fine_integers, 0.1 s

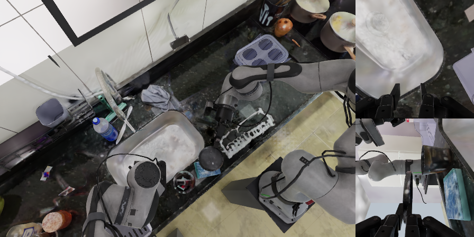R 299 -196 124, -56 82 -3, 2 -3 -100, 10. L 390 159 115, 16 22 -96, -81 58 0, 36. Camera 254 44 1027, 25 -19 -95, -61 -80 0
29940,-19620,12450,-15501,-4793,4653,958,38995,15948,11541,-13207,25708,1767,3558

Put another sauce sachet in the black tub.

29934,-19623,12456,-15485,-4782,4642,10,42257,18774,10848,-13000,25349,2109,3966
